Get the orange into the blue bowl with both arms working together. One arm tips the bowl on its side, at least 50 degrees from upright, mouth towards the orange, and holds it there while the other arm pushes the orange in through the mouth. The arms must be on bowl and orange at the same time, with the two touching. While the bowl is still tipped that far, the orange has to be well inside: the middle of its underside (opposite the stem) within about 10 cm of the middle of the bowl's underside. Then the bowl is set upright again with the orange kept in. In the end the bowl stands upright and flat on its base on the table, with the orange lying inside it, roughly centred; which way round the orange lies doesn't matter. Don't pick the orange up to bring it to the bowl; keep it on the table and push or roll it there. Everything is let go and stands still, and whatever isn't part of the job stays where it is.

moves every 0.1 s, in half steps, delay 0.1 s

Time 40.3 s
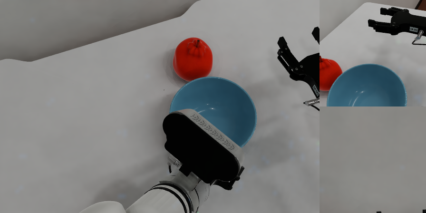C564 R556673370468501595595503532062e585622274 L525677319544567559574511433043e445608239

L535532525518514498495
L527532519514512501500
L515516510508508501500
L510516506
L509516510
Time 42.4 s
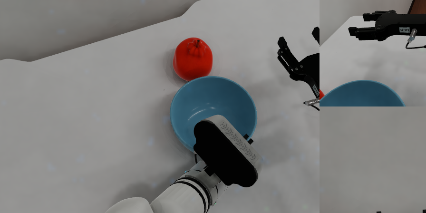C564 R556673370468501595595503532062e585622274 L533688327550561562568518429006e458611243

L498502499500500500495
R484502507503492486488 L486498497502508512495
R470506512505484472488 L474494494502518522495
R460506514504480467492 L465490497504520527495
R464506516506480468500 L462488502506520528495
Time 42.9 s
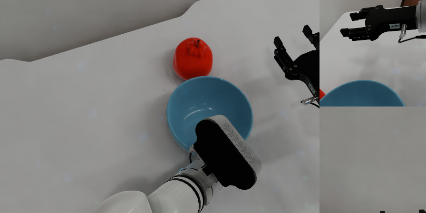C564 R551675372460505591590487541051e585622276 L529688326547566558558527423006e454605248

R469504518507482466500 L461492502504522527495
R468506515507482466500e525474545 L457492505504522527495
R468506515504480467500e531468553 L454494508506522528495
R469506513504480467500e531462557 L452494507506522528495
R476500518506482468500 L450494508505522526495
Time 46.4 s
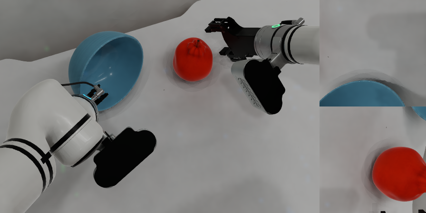C564 R524693381455572552445431548050e572590307 L463690344491585551426529439006e454588261

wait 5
R488502482
R477506467
R469504460499502504500
R468500461499498504500
R461498459497496503500
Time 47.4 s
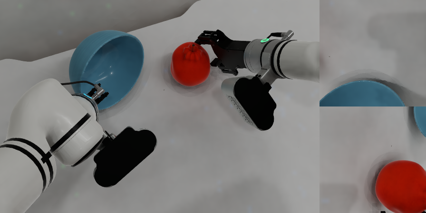C564 R517694373453572551444431545050e570588308 L464690345491585552426529439006e454588261

R459498458498492499500
R457500451497492501500
R458500449497492501500
R460500450498492499500
R458500449498490499500
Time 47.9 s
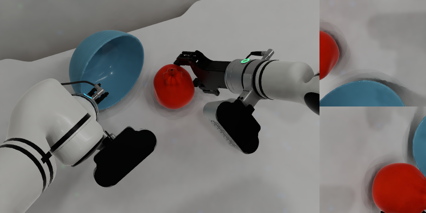C564 R507694361450572547440431541050e564584308 L464690345491585552426529439006e454588261

R465500454498490499500
R471500458500492500500
R474502462500494500500
R475502460498494499500
R498502478491508507500
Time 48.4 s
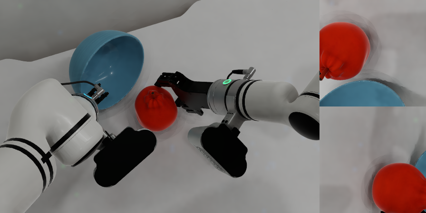C564 R499694352447573543437432537050e558583306 L464690345491585552426529439006e454588261

R519502497483522515500
R527502502481528516500
R524502499481528516500
R518502492481528516500
R516504491483526517500
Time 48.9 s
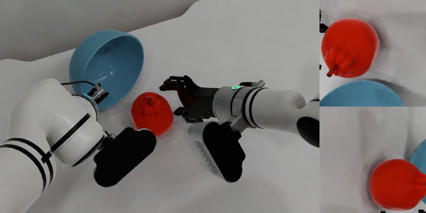C564 R502694349446572543457432559050e563583308 L464690345491585552426529439006e454588261

R513504488482528519500
R513504488481528516500
R511504487481528516500
R511502489480528518500
R510506485480526518500
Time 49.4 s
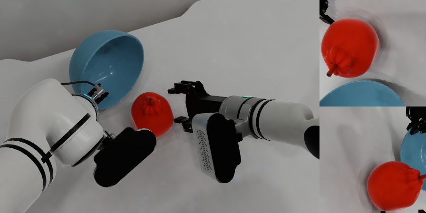C564 R504694345445570544485439578050e568586308 L464690345491585552426529439006e454588261

R510506487481526516500
R509506484481528516495
R508504486480528518495
R506504485480526518500
R506506485481526516500
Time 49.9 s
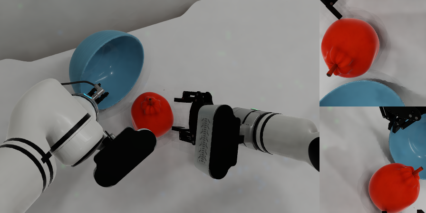C564 R504695342444569545513454588046e573589308 L464690345491585552426529439006e454588261

R504506484480526518500
R502506484480526518500
R501506481480526518500
R499506480478526517500
R499508480478526517500
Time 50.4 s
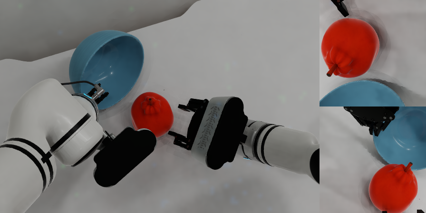C564 R504696338443568546540474588046e577594306 L464690345491585552426529439006e454588261

R497508481480526518500
R495508481480524518500
R495506481481522516500
R499504487487516510500
R497506486487516512500
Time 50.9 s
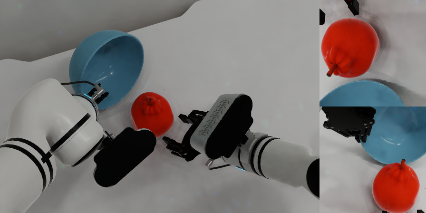C564 R503697335443567547559494580046e580598304 L464690345491585552426529439006e454588261

R494506487483520515500
R496506490487514512500
R500504494494506504500
R503502499
hold
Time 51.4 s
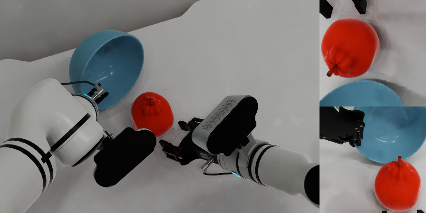C564 R502697333443567548567505574046e582600302 L464690345491585552426529439006e454588261

hold
hold
L500506500
L500510500
L501514498
L500514496
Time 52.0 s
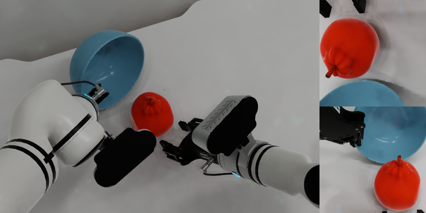C564 R502697333443567547567505574046e582600302 L464691345491585552425529440006e455589261

L500514496
L499514497
L499516497
L501516498e510520491
L500500500500500500495
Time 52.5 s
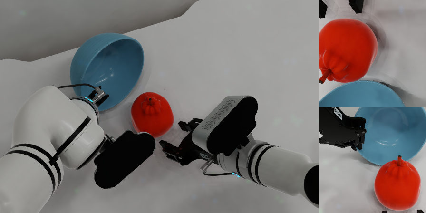C564 R502697333443567547567505574046e582600302 L463693346491584553425529440006e457591261

L500500500
hold
hold
L501502496
L500502496
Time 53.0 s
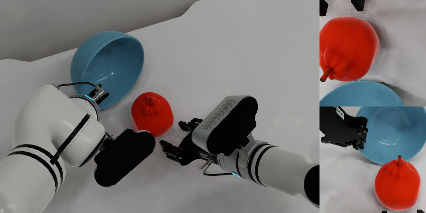C564 R502697333443567547567505574046e581601302 L463693346491584553425529440006e458592260

R483504510 L499502497
R468508522499500502500
R457504532
R456502536
R453496537
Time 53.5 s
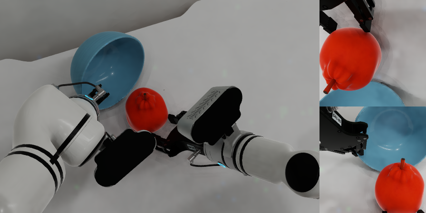C564 R496699338442567547567506574046e576601301 L464693346491584553425529440006e458592260

R454494535
R459492533
R465492529
R471494523
R483498510
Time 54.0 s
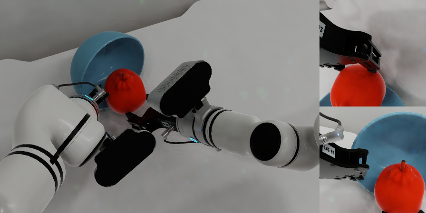C564 R485697348442567547567506574046e567600300 L464693346491584553425529440006e458592260

R487498510
R487498512
R486496514
R487498510
R489498511
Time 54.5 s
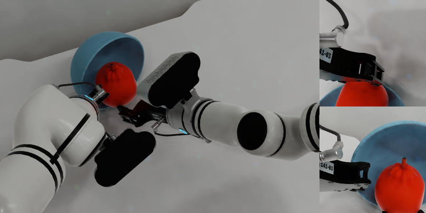C564 R482696350442567547567506574046e563600299 L464693346491584553425529440006e458592260

R489498511
R488498508
R491498505
R497498503
hold
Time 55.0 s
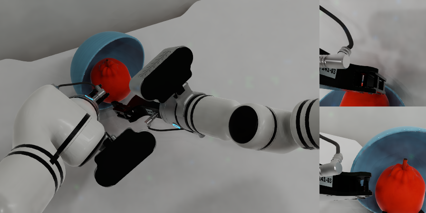C564 R480696352442567547567506574046e561600298 L464693346491584553425529440006e457592260

hold
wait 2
R522492483 L507502494498492488495
R543486461 L513502490498484478495
R543490478 L514500493498488482495
R546484486 L515496495499488480495
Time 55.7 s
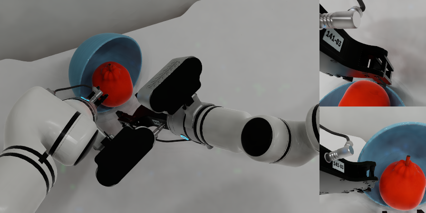C564 R484694346441567546566507575046e565597302 L464694345495586551432534435006e456593260

R549476468 L520494493497482475495
R540486475 L513494499498486482495
R540476486 L514492501501488481495
R546466471 L519490497501484475495
R537478478 L511490500501488481495
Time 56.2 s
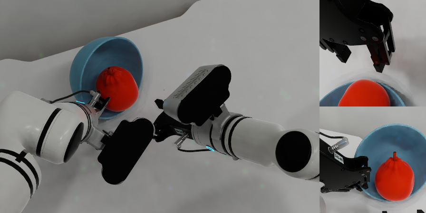C564 R492688339441566547567507574046e574592307 L468694341504588547449542425006e452593258

R538474485 L512490503501486481495
R543460472 L518488498499480476495
R534472479 L513490501500488483495
R533470487 L512488503501488481495
R540458475 L518488498501482475495
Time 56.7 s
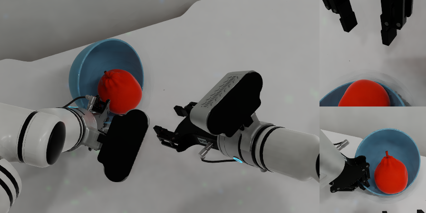C564 R501679332442566547567506574046e581586310 L472694338515588546468548418006e448595255

R531468482 L511490500500486483495
R516488502 L513490501501486481495
R506498502 L520486499500480474495
L519486497498476471495
L519486497499478470495
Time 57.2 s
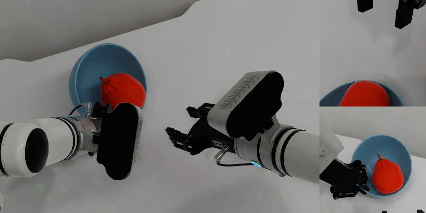C564 R504674329442566547567506574046e584582311 L477693334525585546493549413006e444597250

R504502500 L519486497499478470495
L518488498498476471495
L520486499498476471495
L519486501499476470495
L518488503499478470495
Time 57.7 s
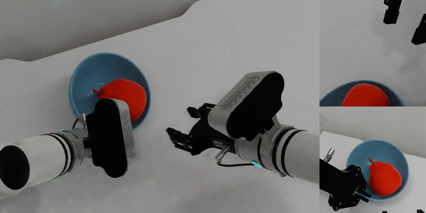C564 R505675329442567547567506574046e584582311 L483691331538578549523543413006e442602244

L516488502498476471495
L516490504497476471495
L514488508498478471495
L505492509500484483495
L505494509500486485495
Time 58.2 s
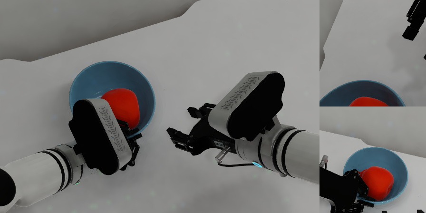C564 R505675329442567547567506574046e584582311 L487690330547570554547532418006e443607238

L508492512498480478495
L505494509498484482495
L505496509498486482495
L508496512497480475495
L504498510498484484495
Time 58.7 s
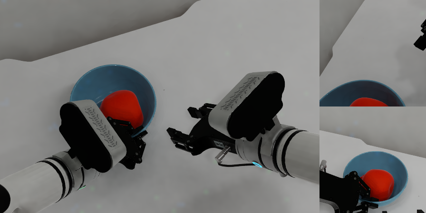C564 R505675329442567547567506574046e584582311 L490689332551563559562521424006e446610236

L499500504500494496495
L495500502
L495502502
L494502504
L494502504
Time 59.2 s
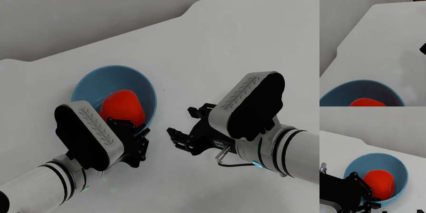C564 R505675329442567547567506574046e584582311 L490689332552560561566517427006e447612235

L495502502
L495502502
L495502502
L495500502501500503518
L495500502501500503518
L494500504499500502514
L498498506
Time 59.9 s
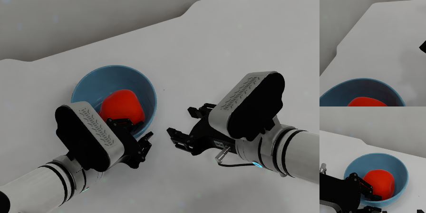C564 R505675329442567547567506574046e584582311 L490689332551561560566517427022e447612235

L500496504
hold
hold
L488480487
L477460476
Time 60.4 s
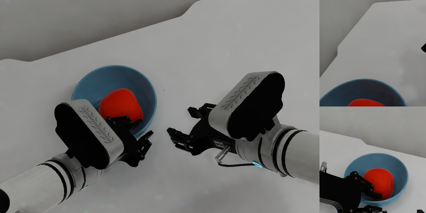C564 R505675329442567547567506574046e584582311 L490688332551561560566517427023e446611235

L467452470
L466450467
L467444463
L465442463
L464438462
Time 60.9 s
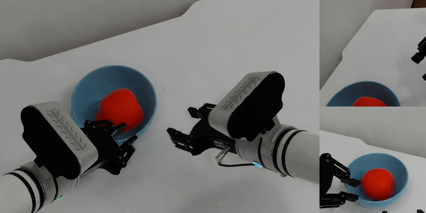C564 R505675329442567547567506574046e584582311 L482673323552561560566517427023e431605224

L462434459
L475462475
L490492492
hold
hold
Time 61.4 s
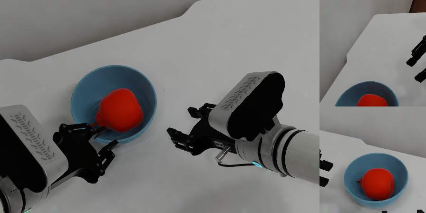C564 R505675329442567547567506574046e584582311 L477664318551561561566518427023e424598217

hold
hold
hold
hold
hold
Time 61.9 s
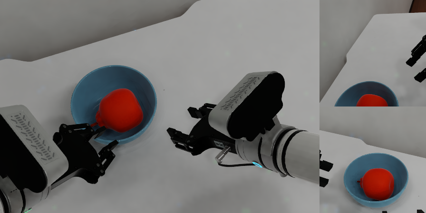C564 R505675329442567547567506574046e584582311 L478664318551561560565518427023e424598217

hold
hold
hold
hold
hold
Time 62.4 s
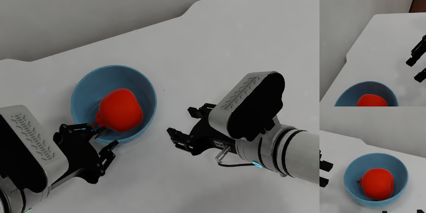C564 R505675329442567547567506574046e584582311 L478665318551561560565518427023e424598217

done
